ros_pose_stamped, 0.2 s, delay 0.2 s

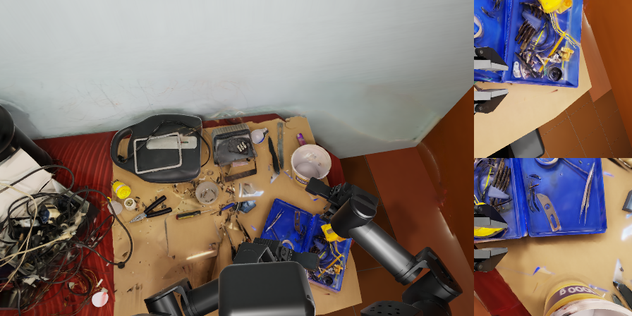R 411 -282 92, 8 14 -99, 86 -51 0, 28. L 223 -153 82, -17 -48 -86, -95 32 1, 26. Camera 43 43 1292, 45 -2 -89, -4 -100 0
right_pose: {position: {x: 0.4110, y: -0.2821, z: 0.0923}, orientation: {x: -0.865, y: -0.495, z: -0.070, w: 0.040}}
right_gripper: {position: 0.0279}
left_pose: {position: {x: 0.2225, y: -0.1531, z: 0.0825}, orientation: {x: 0.563, y: -0.783, z: 0.151, w: 0.216}}
left_gripper: {position: 0.0259}

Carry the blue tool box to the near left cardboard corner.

right_pose: {position: {x: 0.4145, y: -0.2800, z: 0.0857}, orientation: {x: -0.857, y: -0.512, z: -0.056, w: 0.031}}
right_gripper: {position: 0.0218}
left_pose: {position: {x: 0.2149, y: -0.1776, z: 0.0843}, orientation: {x: 0.545, y: -0.794, z: 0.152, w: 0.220}}
left_gripper: {position: 0.0251}
